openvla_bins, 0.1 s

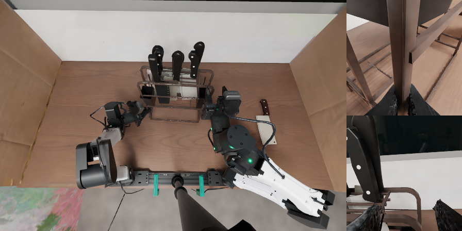R 139 -82 516, -5 -94 33, 100 -3 6, 46. L -128 -31 826, 81 -38 45, 54 78 -31, 11. Camera 895, 1 -38 -93

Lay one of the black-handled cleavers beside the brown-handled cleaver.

116 125 128 131 128 130 127 128 128 128 128 128 128 0
